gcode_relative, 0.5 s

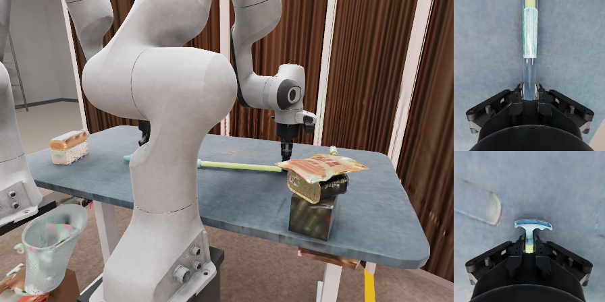R 533 -351 27, -1 -1 -100, -97 -23 1, 16. L 417 125 28, -1 0 -100, -97 -24 1, 25. Camera -355 -527 393, 86 38 -33, 41 -91 0

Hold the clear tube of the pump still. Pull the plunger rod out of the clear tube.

T1 G91 G1 X0.4 Y0.1 Z0.8 A-0.1 B0.1 C0.2 S56.1
T2 G91 G1 X-0.5 Y0.3 Z0.1 A-0.1 B0.1 C-0.1 S58.5
